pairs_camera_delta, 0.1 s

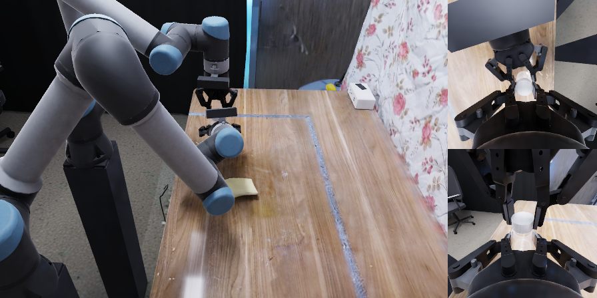R -23 -74 1242, -14 -21 97, 99 -9 12, 43. L -23 -119 1206, 0 79 61, -99 -7 9, 34. Camera 772, 0 -79 -61

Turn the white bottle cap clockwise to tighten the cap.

R: position x=+0 y=+0 z=+0 grip=-40 | L: position x=+0 y=+0 z=+0 rotation rx=+0.0 ry=+0.0 rz=+0.1 grip=+16
